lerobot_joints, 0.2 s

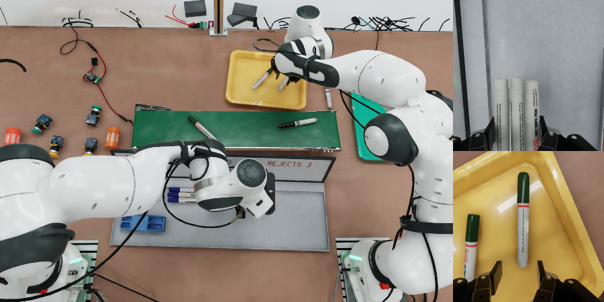R joints 16 48 5 -76 -5 124 57, 692 -266 65, 0 0 -100, -55 -83 0, 48. L joints -61 28 -11 -109 8 136 16, 192 -69 90, 0 1 -100, -100 5 0, 53. Camera 7 3 1092, 34 -3 -94, -1 -100 3
{"right_j1.pos": 16.3, "right_j2.pos": 48.4, "right_j3.pos": 4.9, "right_j4.pos": -76.0, "right_j5.pos": -4.7, "right_j6.pos": 124.2, "right_j7.pos": 56.5, "right_grip.pos": 54, "left_j1.pos": -61.5, "left_j2.pos": 27.6, "left_j3.pos": -11.1, "left_j4.pos": -109.2, "left_j5.pos": 8.0, "left_j6.pos": 135.8, "left_j7.pos": 15.8, "left_grip.pos": 60}

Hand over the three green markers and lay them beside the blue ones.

{"right_j1.pos": 16.3, "right_j2.pos": 48.3, "right_j3.pos": 4.9, "right_j4.pos": -76.2, "right_j5.pos": -4.6, "right_j6.pos": 124.4, "right_j7.pos": 57.0, "right_grip.pos": 54, "left_j1.pos": -62.0, "left_j2.pos": 29.3, "left_j3.pos": -10.8, "left_j4.pos": -107.4, "left_j5.pos": 8.3, "left_j6.pos": 136.2, "left_j7.pos": 15.5, "left_grip.pos": 15}
